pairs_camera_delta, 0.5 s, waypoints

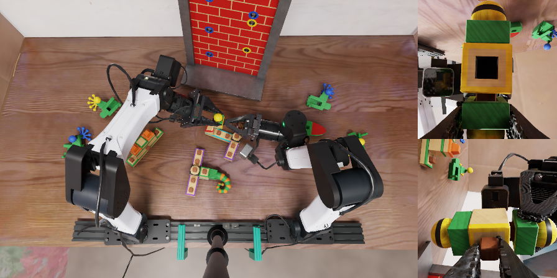R 58 -47 771, -97 -20 11, -7 -19 -98, 13. L 22 -59 738, 86 27 43, 21 -96 18, 28. Camera 873, -1 -34 -94

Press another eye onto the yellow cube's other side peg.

R: position x=+0 y=-2 z=+1 rotation rx=-0.5 ry=+0.2 rz=+0.5 grip=-13 | L: position x=-2 y=-2 z=+5 rotation rx=-0.9 ry=+1.4 rz=+0.1 grip=-10
